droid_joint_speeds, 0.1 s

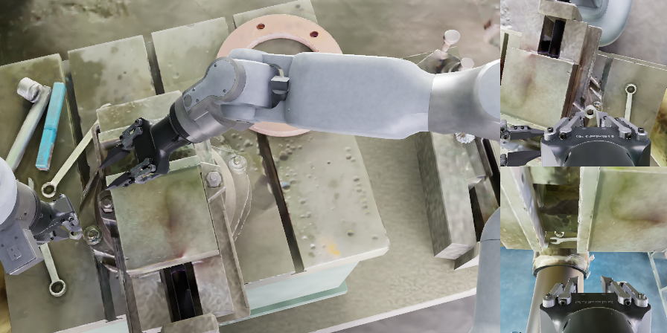R joints -150 -68 100 87 -103 15 32, 471 171 214, -6 79 -61, -100 -7 1, 35. L joints 101 35 -56 -114 -7 -33 54, 396 242 209, 4 -17 -99, -24 96 -17, 19. Camera 97 35 1199, 32 -8 -94, -25 -97 0

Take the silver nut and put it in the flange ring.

[-0.04, -0.44, 0.22, 0.23, -0.15, -0.01, 0.22, 0.65, 0.00, 0.00, 0.00, 0.00, 0.00, 0.00, 0.00, 1.00]
